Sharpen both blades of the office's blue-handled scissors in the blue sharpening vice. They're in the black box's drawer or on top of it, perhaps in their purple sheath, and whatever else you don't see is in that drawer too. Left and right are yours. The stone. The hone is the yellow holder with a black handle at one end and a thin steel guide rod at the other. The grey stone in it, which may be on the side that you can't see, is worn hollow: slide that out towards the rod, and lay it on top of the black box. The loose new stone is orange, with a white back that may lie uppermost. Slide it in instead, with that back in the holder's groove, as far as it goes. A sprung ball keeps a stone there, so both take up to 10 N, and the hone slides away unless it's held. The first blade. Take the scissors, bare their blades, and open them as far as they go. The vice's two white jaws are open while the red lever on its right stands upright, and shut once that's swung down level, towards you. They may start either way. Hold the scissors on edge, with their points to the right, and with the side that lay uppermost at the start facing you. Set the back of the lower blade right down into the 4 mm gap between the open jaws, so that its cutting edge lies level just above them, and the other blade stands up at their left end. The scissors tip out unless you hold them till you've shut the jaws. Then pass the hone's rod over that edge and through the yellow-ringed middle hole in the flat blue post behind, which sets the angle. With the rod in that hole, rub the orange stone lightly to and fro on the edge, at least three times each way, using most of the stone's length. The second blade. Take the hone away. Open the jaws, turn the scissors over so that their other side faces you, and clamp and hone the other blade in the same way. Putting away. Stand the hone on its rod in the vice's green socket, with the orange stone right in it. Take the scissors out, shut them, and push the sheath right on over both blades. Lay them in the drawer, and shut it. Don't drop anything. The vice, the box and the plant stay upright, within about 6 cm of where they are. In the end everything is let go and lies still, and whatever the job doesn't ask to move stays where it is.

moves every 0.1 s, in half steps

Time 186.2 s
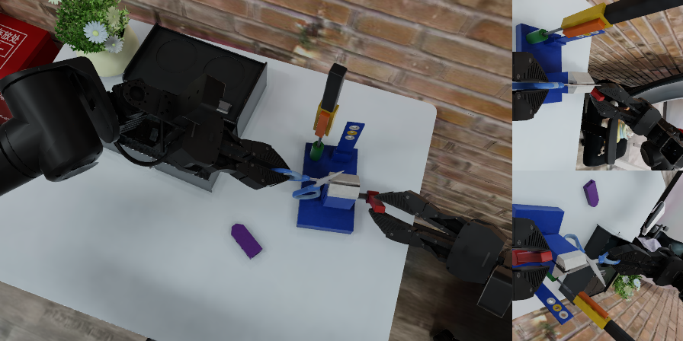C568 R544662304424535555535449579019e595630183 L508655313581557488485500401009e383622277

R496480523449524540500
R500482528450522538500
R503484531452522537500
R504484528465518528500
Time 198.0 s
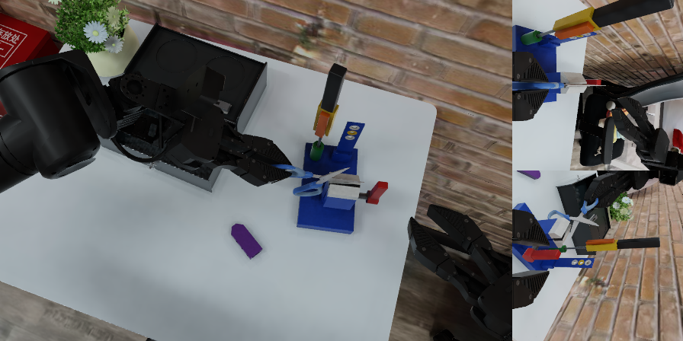C568 R556650295450531581585500553032e611590169 L509651312582557488486500401009e384622278

hold
hold
hold
R493508511497488499500 L498506501
R489514523497476497500 L496514500
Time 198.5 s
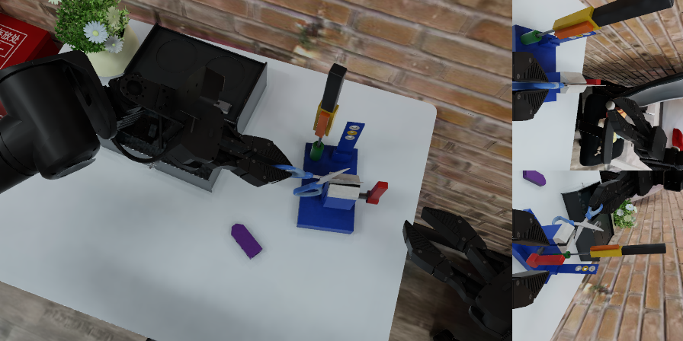C568 R555652294446532578582501557032e611592169 L509651312582556488485500401009e384622278

R486512550501464497500 L496516501
R480516563501452497500 L498514501
R475512571502466499494 L498512501
R468510569502480499494 L498512501
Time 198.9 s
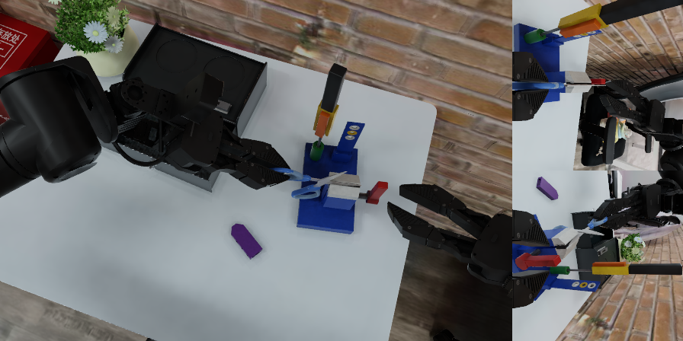C568 R549658305426535557561500579029e605614181 L508654312582556488485500401009e384623277

R463512545500488500491 L499512503
R469508533502498499494 L501510502
R482504515 L500508500
R493502505 L498508501
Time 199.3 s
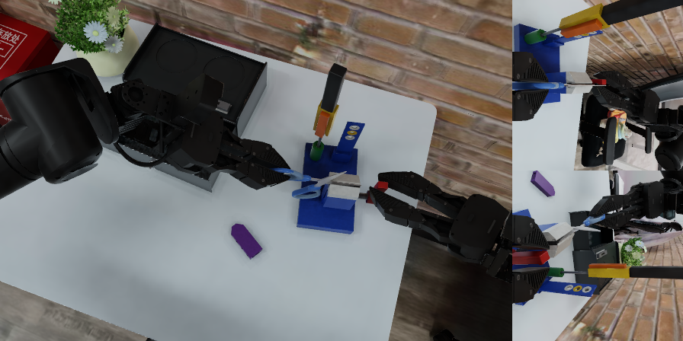C568 R544659310424535555559500581023e602620188 L508654312582556488485501401009e384623277

L498508501
L498508501
L498508501
L498508501
L498504501
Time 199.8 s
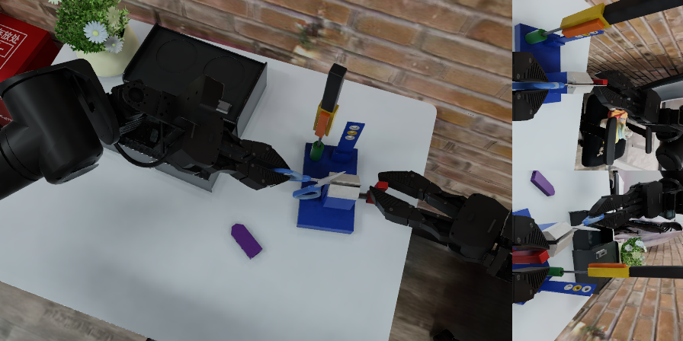C568 R544659310424535555559499581023e602620188 L508655312582556488485500401009e384623276

hold
hold
R498500494511494494500
R497500486520490486500
R495508476535482474500
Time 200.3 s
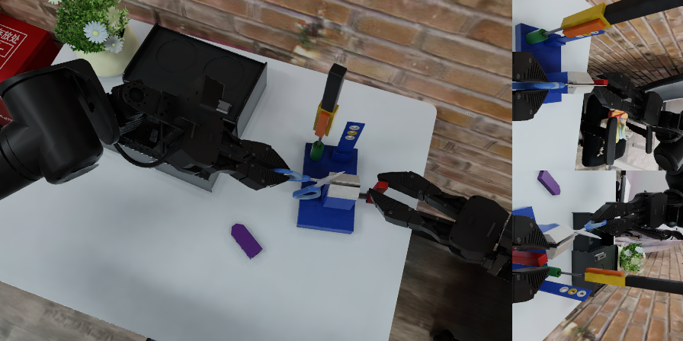C568 R544659309424535555553484583023e602620187 L508655312582556488486500401009e384623276

R497512469547478466500
R494516466550476462495
R494520466552474462495
R493524470552474462500
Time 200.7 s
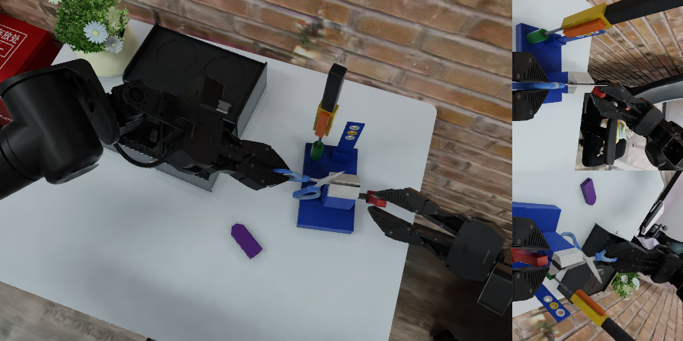C568 R543661303424535555527439575020e601622186 L508655312582556488486500401009e384623276

R495526476552476462500
R499524481552476462500
R501520485553476464500
R502520489555476463500e482524520
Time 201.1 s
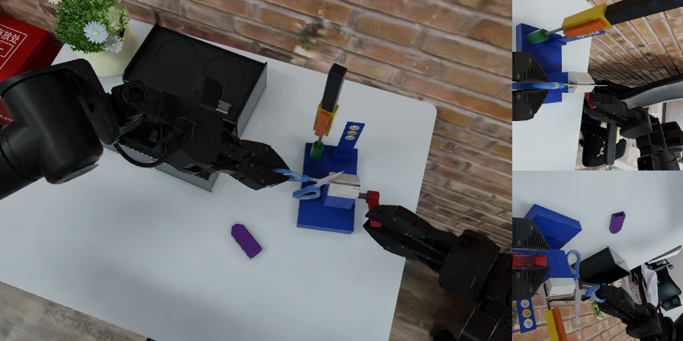C568 R542666299424535555497414551019e599625189 L508655312582556488486500401009e384623276

R501522491554474461500e480524516
R501522497551476464500
R502524499551478464500
R502516499539484473500
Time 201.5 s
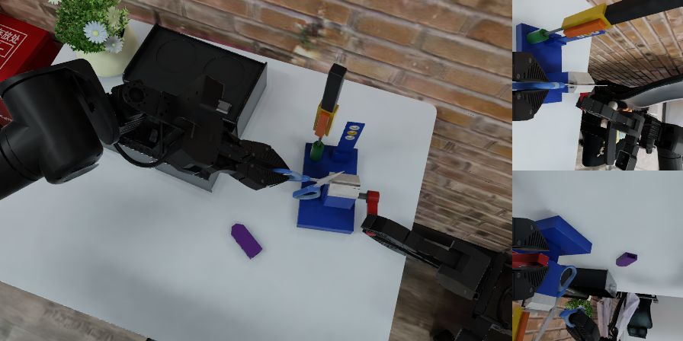C568 R542672298424535555463407507019e596629191 L508655312582557488486500401009e384623276

R501512497525488482500
R516500486512494491506
R533492473499500498506
R542488470496502500512
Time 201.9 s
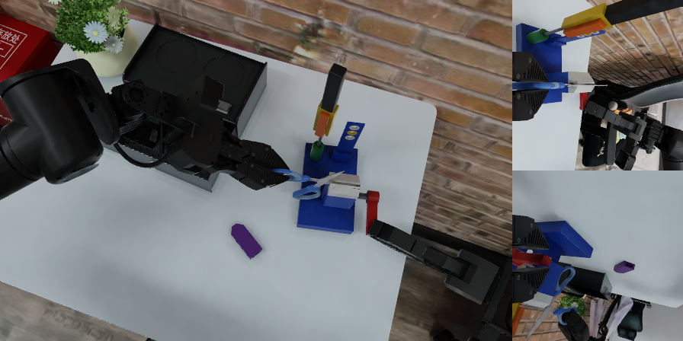C568 R545671296424534555458409498023e597628189 L508655312582557488486500401009e384623276

R541486472497500499509
R522488484500500500506
R509496495
hold
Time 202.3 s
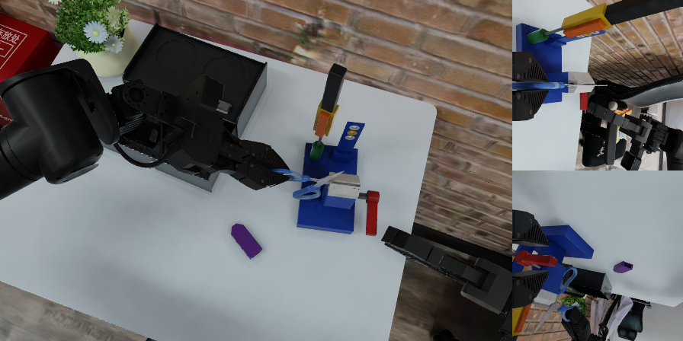C568 R550669292424535555458409499031e599625186 L508655312582557488486500401009e384623276

hold
hold
R497482510488504507500
R492464520478510515500
R486444531469512520500
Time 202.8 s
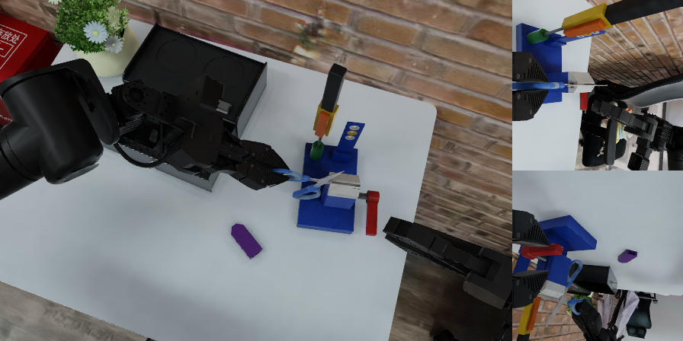C568 R549664295424536555465407513031e600624188 L508655312582557488486500401009e384623276

R482440532461514523500
R480428539457516529500
R480428539451518529500
R474422544444520533506
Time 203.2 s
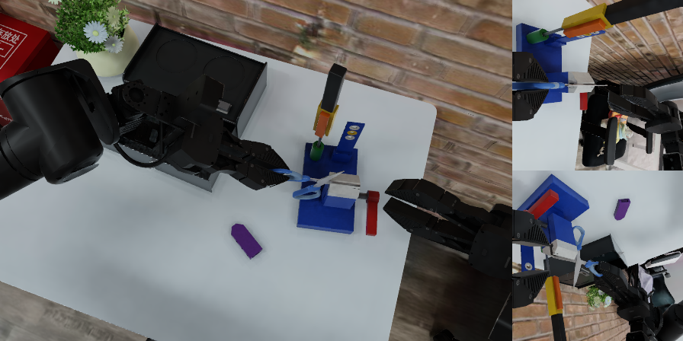C568 R545648304424537553491413548032e602620193 L508655312582557488486500401009e384623276

R467416548439522537506
R465420549438522535506
R465422549440522535500
R467430548440522535500
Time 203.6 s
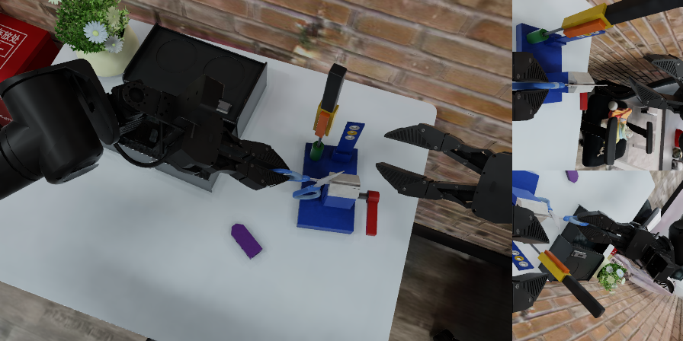C568 R540633315423540549524447581037e604616198 L508655312582557488486500401009e384623276

R465434549442522532500
R461438555443522531500
R455440557445524531500
R443470555465516521500
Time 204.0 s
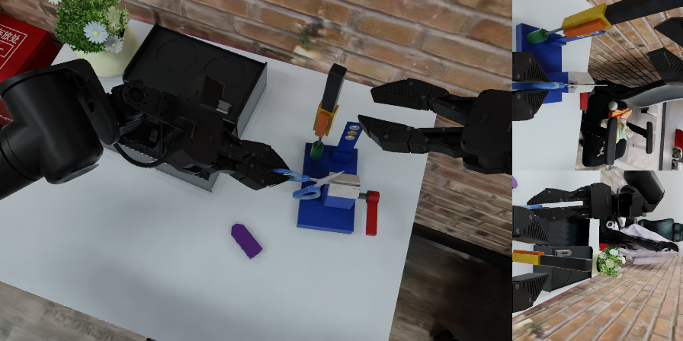C568 R532623326422542546547492588038e601614213 L508655312582557488486500401009e384623276

R434496552484506510500
R441518537493502505500
R451518524
R477512513500500500462
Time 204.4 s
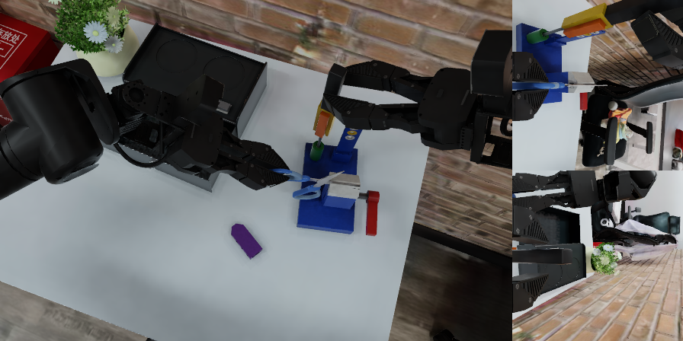C568 R523625333421542546549497587038e595616222 L508655312582557488486500401009e384623276

R491504503500498500462
R499500503500500500472
R498500501500500500483
R498500501500500500483
R498500501500500500483
R498480501
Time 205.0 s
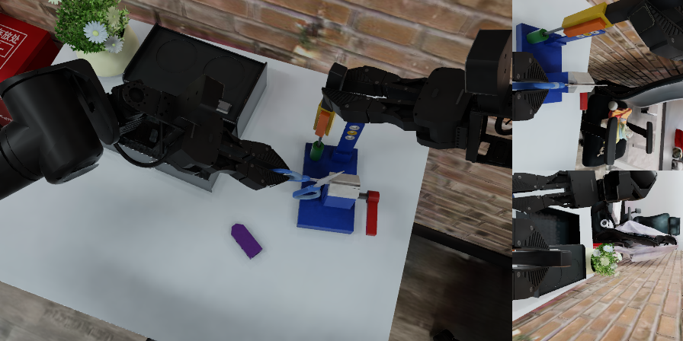C568 R522626334421542545549498587018e595615223 L508655312582557488486500401009e384623276

R498462501
R498428501
R498406501
R506420459518484496490
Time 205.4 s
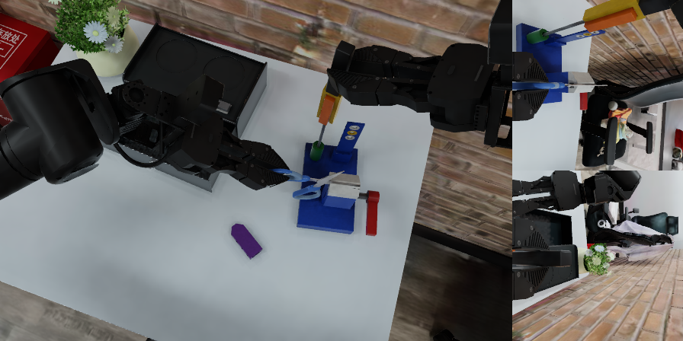C568 R521613332420542544546496589018e596611224 L508655312582557488486500401009e384623276

R513446420531470493490
R528482398536468489490e538512413
R526494384540464487490
R520512382544470486490
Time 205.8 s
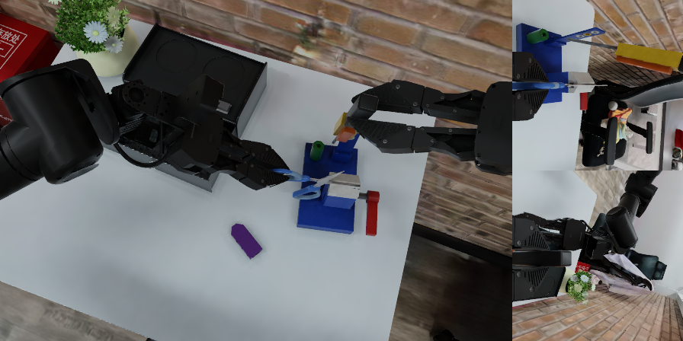C568 R525607310414537534522466592018e603612207 L508655312582557488486500401009e384623276

R517528385550478486490
R508550388553488489490
R502562397552496491490
R497574399548498491490
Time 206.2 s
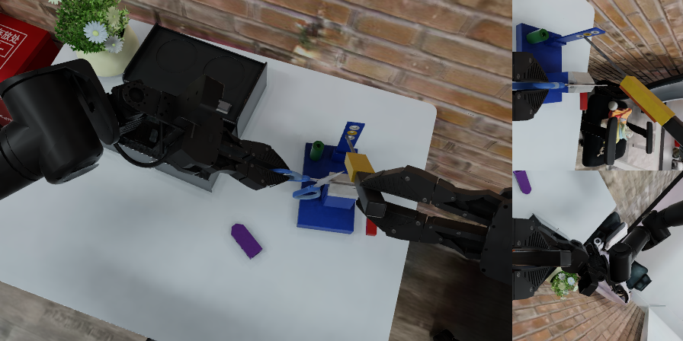C568 R527615289414529542511430570018e607610182 L508655312582557488486500401009e384623276

R496574408548500493490e496478403
R495572429540498494490e485506435
R499568451530498495490
R500560472529500498490
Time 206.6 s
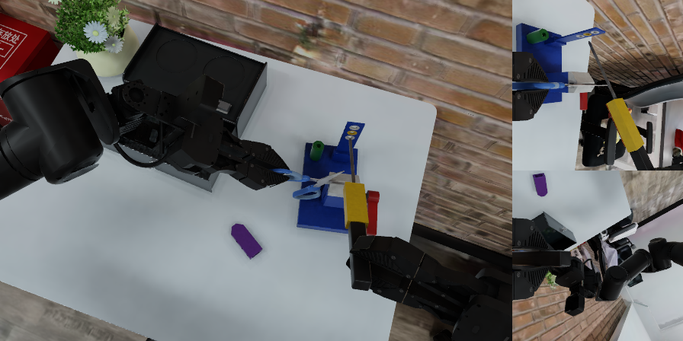C568 R526629277415520549505411546018e604611169 L508655312582557488486500401009e384623276

R499560479529502498490
R500548487525502499490
R501538491519500499490
R501518497511500500490
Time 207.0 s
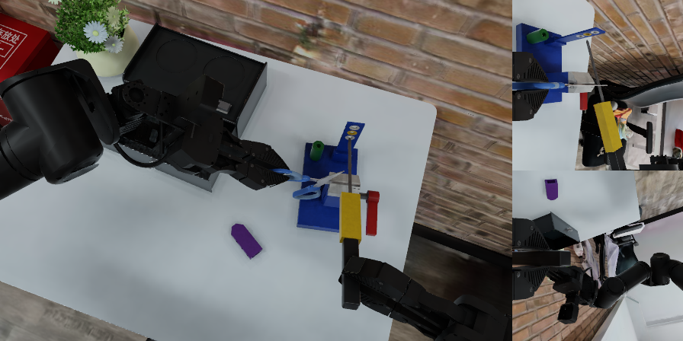C568 R525639274415514551503405531018e598621167 L508655312582557488486500401009e384623276

R503500501
R503494501
R500496500
R500496500
R500496500
R500496500
R500496500
R500496500
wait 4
R507500506
